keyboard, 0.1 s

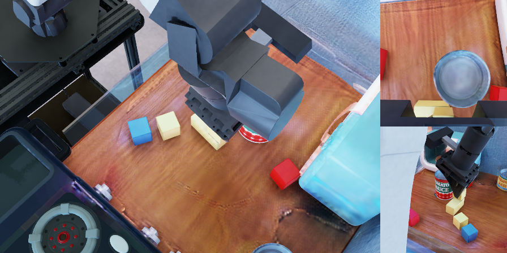R 44 500 252, 30 91 27, 67 0 -74, 26. Camera 552, 0 89 45, 100 0 0

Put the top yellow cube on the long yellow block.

> x26
